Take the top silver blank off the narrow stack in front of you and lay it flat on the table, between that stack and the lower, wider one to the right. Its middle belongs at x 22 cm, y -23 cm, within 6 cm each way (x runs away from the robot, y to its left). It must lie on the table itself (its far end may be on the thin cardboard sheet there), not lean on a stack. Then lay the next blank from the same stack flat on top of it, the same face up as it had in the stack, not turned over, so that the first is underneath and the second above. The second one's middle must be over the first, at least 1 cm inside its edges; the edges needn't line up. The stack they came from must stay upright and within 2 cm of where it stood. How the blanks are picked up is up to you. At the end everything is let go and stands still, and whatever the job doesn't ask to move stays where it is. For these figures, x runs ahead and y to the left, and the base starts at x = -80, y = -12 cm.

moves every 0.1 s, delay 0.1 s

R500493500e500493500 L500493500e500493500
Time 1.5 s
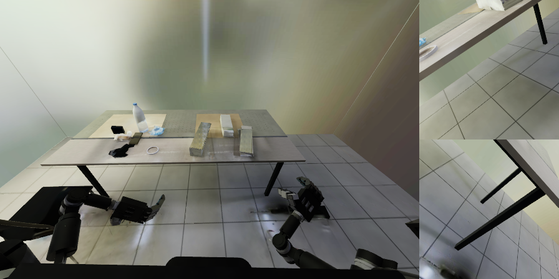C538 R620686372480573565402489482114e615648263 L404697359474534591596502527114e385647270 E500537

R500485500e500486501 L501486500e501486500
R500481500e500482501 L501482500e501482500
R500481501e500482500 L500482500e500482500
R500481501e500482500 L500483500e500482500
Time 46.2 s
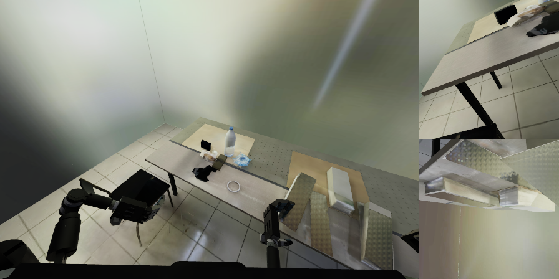C537 R601703322595520475468556424114e605647238 L398697358475534591597502526114e379648269 E500537

R485504498503490495500
R489502499503493496500
R495500499502496498500
R499499500
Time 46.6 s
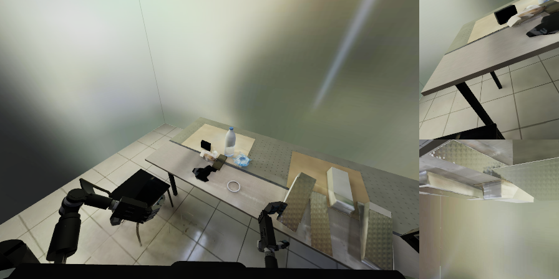C537 R596705321598514488482561423114e604648238 L398697358475534591597502526114e379648269 E500537

hold
hold
hold
hold
R502499505500504499460
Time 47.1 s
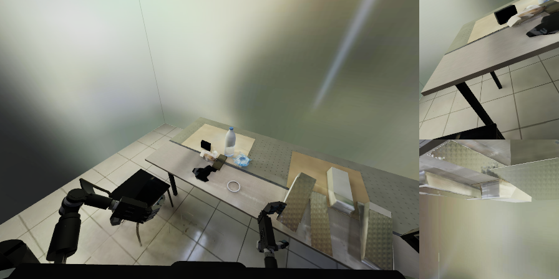C537 R595705321598514489482561423114e603648239 L398697358475534591597502526114e379648269 E500537

R504499509500508499460
R506498513500510500496
R508498515500510500488
R511499515500506500505
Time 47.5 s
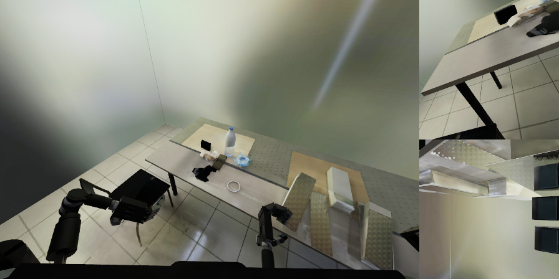C537 R597705325597513479475562425062e599648242 L398697358475534591597502526114e379648269 E500537

R513500516
R514500516
R515500516
R514500516
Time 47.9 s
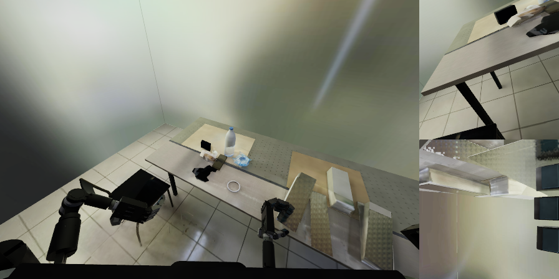C537 R602705331596513475473562426063e599649247 L398697358475534591597502526114e379648269 E500537

R514500515
R511499512
R508499509
R504499505
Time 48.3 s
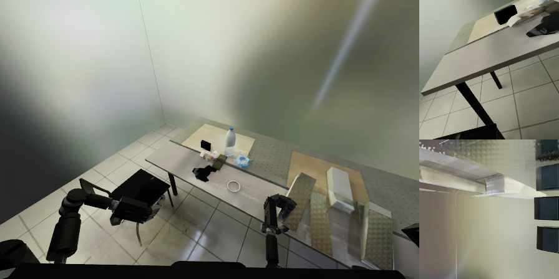C537 R608705336596513475473562426063e603649249 L398697358475534591597502526114e379648269 E500537

R502500501
R500500500
hold
R500497500498499502500
R500495500496499504500
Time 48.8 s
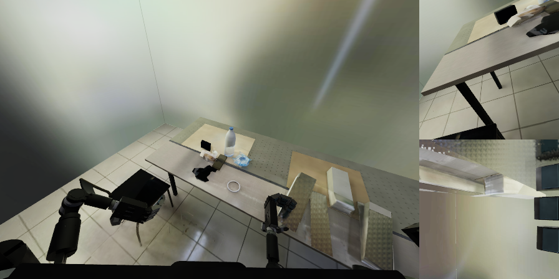C537 R608704338596514476472561426063e604649249 L398697358475534591596502526114e379648269 E500537

R501494500496500505500
R501495500496500505500
R501497500497500503500
R501499500498500502500
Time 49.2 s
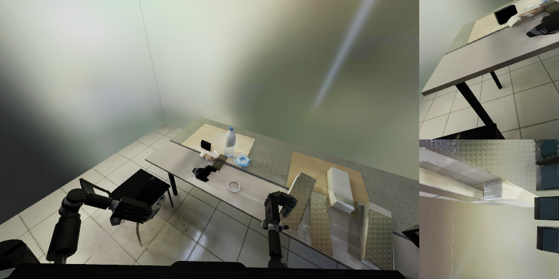C537 R608702338595518475469556423063e609648246 L398697358475534591597502526114e379648269 E500537

hold
R500500500499500501500
hold
R500500499499500501500
